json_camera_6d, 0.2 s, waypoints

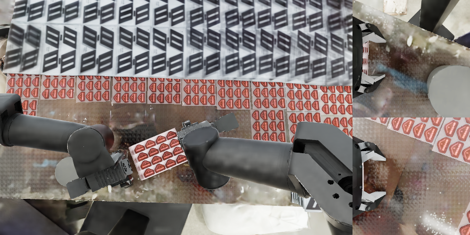R 55 74 749, 0 14 99, 38 91 -13, 79. L -177 174 732, -2 15 99, -39 -91 13, 80. Camera 756, 1 -14 -99
{"right": {"position": [0.055, 0.074, 0.749], "rotation": [0.923, -0.381, 0.049, 0.384, 0.915, -0.127], "gripper": 0.079}, "left": {"position": [-0.177, 0.174, 0.732], "rotation": [-0.922, 0.379, -0.079, -0.386, -0.913, 0.135], "gripper": 0.080}}

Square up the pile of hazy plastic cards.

{"right": {"position": [0.054, 0.075, 0.753], "rotation": [0.921, -0.387, 0.050, 0.390, 0.912, -0.129], "gripper": 0.080}, "left": {"position": [-0.177, 0.173, 0.737], "rotation": [-0.921, 0.380, -0.080, -0.388, -0.912, 0.134], "gripper": 0.080}}
